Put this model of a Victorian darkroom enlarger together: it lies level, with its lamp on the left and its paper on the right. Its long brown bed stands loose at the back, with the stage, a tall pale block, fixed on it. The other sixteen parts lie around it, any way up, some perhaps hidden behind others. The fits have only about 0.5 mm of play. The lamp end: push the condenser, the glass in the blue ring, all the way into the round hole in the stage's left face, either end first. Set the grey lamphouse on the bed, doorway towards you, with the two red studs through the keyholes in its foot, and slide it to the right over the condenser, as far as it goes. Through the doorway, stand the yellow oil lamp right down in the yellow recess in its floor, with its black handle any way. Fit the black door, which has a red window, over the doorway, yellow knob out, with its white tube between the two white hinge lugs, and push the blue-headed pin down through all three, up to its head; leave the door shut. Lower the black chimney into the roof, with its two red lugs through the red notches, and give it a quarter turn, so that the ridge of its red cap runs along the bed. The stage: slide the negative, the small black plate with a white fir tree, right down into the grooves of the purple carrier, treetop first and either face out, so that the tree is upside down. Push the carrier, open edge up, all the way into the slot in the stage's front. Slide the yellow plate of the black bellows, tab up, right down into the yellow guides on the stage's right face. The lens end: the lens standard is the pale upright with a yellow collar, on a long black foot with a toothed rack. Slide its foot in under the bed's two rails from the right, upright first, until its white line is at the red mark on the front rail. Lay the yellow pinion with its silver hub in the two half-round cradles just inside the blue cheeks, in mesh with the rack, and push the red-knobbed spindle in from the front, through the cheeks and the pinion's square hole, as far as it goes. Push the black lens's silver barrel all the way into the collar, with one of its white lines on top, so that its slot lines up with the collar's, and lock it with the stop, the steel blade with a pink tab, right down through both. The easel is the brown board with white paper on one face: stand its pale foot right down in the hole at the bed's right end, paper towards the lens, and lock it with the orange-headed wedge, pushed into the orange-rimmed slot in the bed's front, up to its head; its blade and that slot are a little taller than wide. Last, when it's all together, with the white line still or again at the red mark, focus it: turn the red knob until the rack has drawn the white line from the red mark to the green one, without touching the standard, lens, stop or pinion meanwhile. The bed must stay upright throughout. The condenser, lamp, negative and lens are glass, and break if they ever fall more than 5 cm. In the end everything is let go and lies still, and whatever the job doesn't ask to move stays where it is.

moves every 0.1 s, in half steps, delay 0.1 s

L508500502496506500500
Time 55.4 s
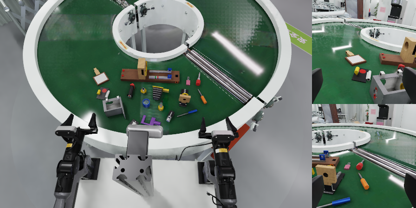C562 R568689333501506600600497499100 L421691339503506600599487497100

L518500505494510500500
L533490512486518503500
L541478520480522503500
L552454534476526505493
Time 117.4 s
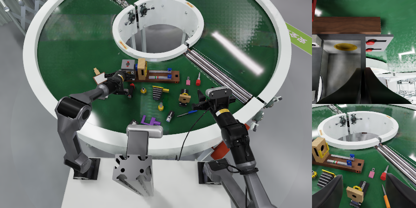C562 R552659351482535592598498521053 L457714414503561579400501503006

L502490506
L502490504
L502490504
L500492504
L500492504
L502492504
L502492504
L502492504
L500492502
L500494502
L502494502
L502494502
L502494502
L500494502
L500494502
L502494502
L502496502
L500496502
L500496502
L500496500
L502496500
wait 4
L506498502
L512500501
L514500501
L514500499
L512500497
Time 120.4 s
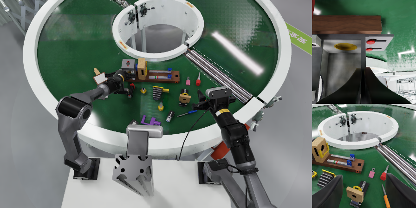C562 R552659351482535592598498521053 L457714415502560580400500502006

L512500497
L512500497
L512500497
L512500497
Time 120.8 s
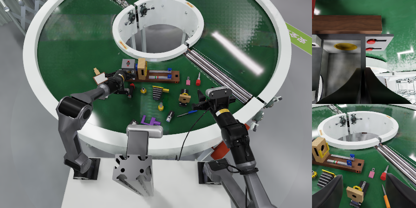C562 R552659351482535592598498521053 L457714415502560580400500502006

L510500498
L510500498
L510500498
L508500498
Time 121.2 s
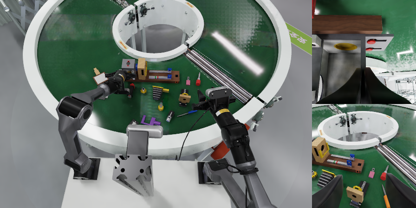C562 R552659351482535592598498521053 L457714415502560580400500502006

L506500500
L502504498
L502508496
L502508496
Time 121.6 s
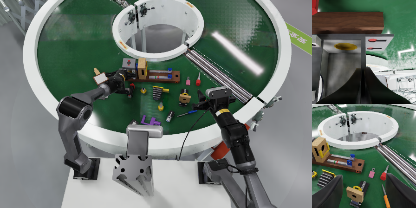C562 R552659351482535592598498521053 L458713415502559580400500502006

L502508496
L500508496
L500506498
L498506498
L500506498
L500506498
L496500500
L492494500498500498494
L490486502
L488480505496500500494
L486486505
L484494505
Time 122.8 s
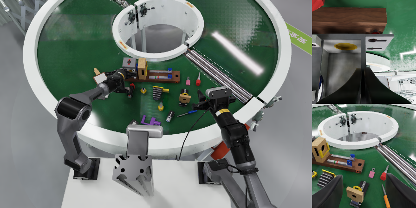C562 R552659351482535592598498521053 L459711415505560580400503504006

L484500505
L484500505
L484500505
L486502505
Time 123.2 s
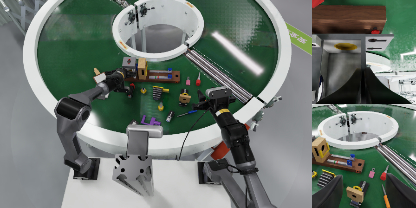C562 R552659351482535592598498521053 L459710415505561579400502504006

L488502505
L492502502
L496504500
L498504500
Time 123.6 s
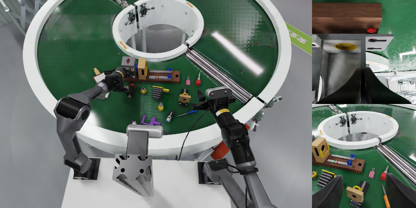C562 R552659351482535592598498521053 L457709416504561579400502503006

L498504500
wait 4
L502506498
L502508498502502500494
L502512498504504500494
L502518496
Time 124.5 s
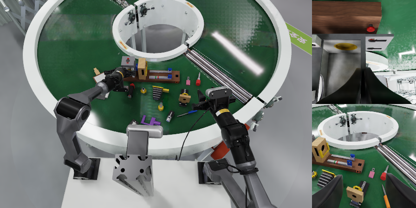C562 R552659351482535592598498521053 L457709416503560580400502503006

L504518494
L504516494
L500512494
L498512494
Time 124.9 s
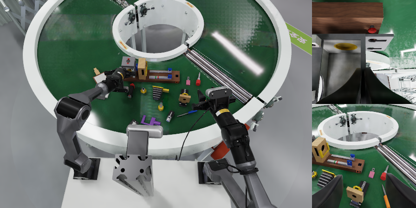C562 R552659351482535592598498521053 L458710416505558581400502505006

L498512494
L498512494
L500508496
L500506498
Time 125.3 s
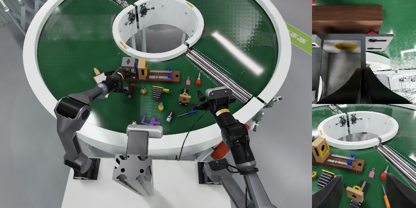C562 R552659351482535592598498521053 L457711416505559581400502505006

hold
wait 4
L502500498
L504502498
L504502498
